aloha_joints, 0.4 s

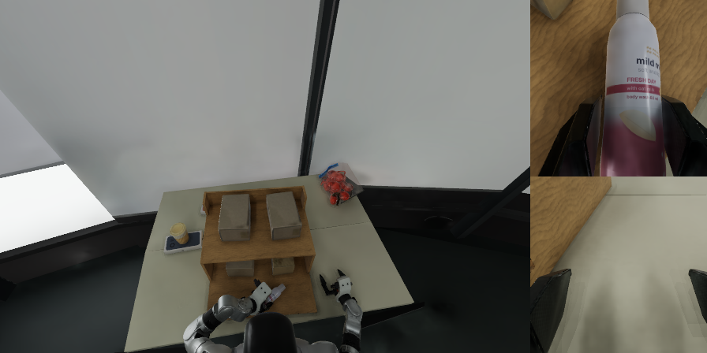R joints 1 -27 -22 15 24 3 39, 308 -285 35, 95 25 -21, 24 -97 -5, 81. L joints -34 37 -30 -38 -83 73 32, 219 -9 54, 36 -59 -72, -81 -59 8, 36. Camera -56 6 1043, 70 -3 -71, -5 -100 -1
[-0.585, 0.651, -0.519, -0.668, -1.452, 1.268, 0.562, 0.45, 0.025, -0.475, -0.391, 0.261, 0.418, 0.047, 0.678, 1.00]

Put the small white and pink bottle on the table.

[0.193, 1.271, 0.088, -0.706, -1.080, 0.762, -0.273, 0.25, 0.025, -0.475, -0.391, 0.261, 0.418, 0.047, 0.678, 1.00]
